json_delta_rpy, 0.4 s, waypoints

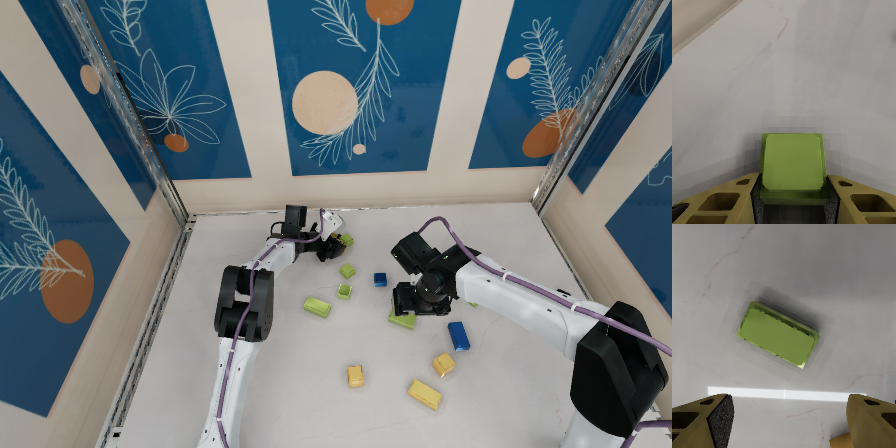R 334 -93 97, 24 5 -97, 1 -100 -5, 56. L 607 66 14, 39 -77 -50, -89 -46 1, 31. Camera -56 76 814, 68 0 -74, -2 -100 -3

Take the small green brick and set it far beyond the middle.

{"right": {"position": {"x": -38.5, "y": -30.0, "z": -6.2}, "rotation": {"roll": -3.4, "pitch": 11.1, "yaw": -22.0}}, "left": {"position": {"x": 0.7, "y": 0.1, "z": -0.2}, "rotation": {"roll": 0.0, "pitch": -0.3, "yaw": 0.1}, "grip": 0.00}}
